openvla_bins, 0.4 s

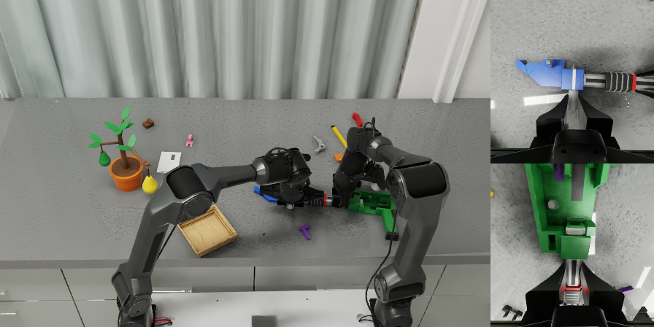R 238 90 1394, -17 69 71, -13 70 -71, 20. L 114 101 1374, 3 46 89, 100 7 -7, 13. Camera 1065, 0 -71 -70

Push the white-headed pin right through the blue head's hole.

128 127 129 129 129 130 99 128 128 128 128 128 128 86
